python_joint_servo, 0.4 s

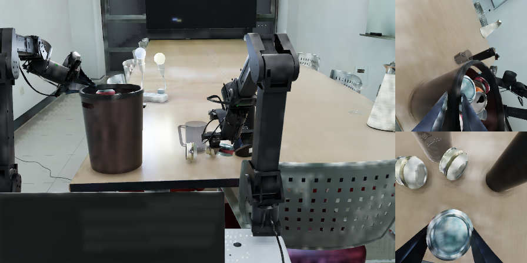R joints 10 82 45 -17 -2 -4, 348 -233 63, 55 15 -82, 25 -97 -1, 53. L joints 3 105 97 -48 56 0, 438 190 244, 37 -80 -46, -41 -59 70, 19. Camera -854 -151 488, 96 0 -29, 0 -100 -1
right.servo_j([0.179, 1.424, 0.791, -0.303, -0.037, -0.064])
right.gripper.move(0.053)
left.servo_j([0.060, 1.834, 1.697, -0.839, 0.975, -0.007])
left.gripper.move(0.019)

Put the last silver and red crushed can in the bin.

right.servo_j([0.273, 1.381, 0.952, -0.413, -0.078, -0.162])
right.gripper.move(0.046)
left.gripper.move(0.015)
